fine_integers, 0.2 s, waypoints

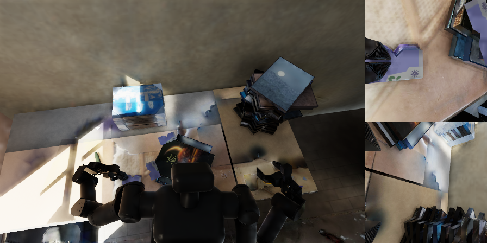R 264 -450 306, 75 30 -59, 36 -93 -2, 103. L 227 403 61, -8 -57 -82, -99 14 0, 4. Camera -101 36 1538, 46 -1 -89, 1 -100 1
26351,-44978,30626,-26055,-4747,-13213,10300,22707,40339,6122,17238,-19817,5424,354

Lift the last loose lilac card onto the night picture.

26351,-44978,30626,-26055,-4747,-13213,10300,22223,38754,5998,17207,-19793,5384,351
